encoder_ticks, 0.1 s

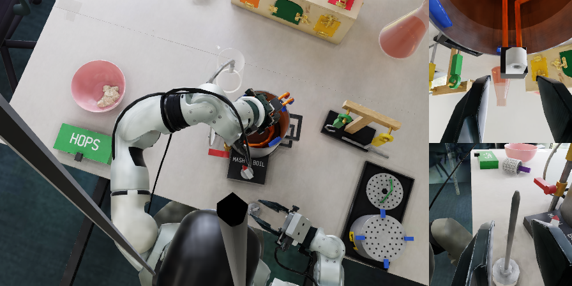R joints 14 -40 4 -27 25 -4 66, 143 -59 87, 11 98 -17, 99 -12 0, 29. L joints -92 43 -52 3 50 -60 -56, 343 4 177, 53 -35 -77, 56 83 0, 41. Camera 87 24 936, 18 7 -98, 38 -92 0
2209,1595,2094,1745,2331,2003,2802,29,1006,2542,1454,2084,2615,1364,1409,41

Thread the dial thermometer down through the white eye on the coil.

2202,1604,2112,1740,2313,2013,2788,30,1006,2542,1454,2084,2615,1364,1409,42
